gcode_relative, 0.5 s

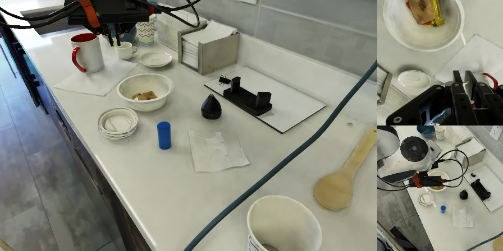R 485 28 189, 34 34 -88, -69 72 1, 13. Camera 64 -426 406, 67 40 -63, 51 -86 -1

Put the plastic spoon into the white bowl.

G91 G1 X-10.4 Y-62.1 Z-8.1 A1.4 B-1.4 C1.7 S0.0
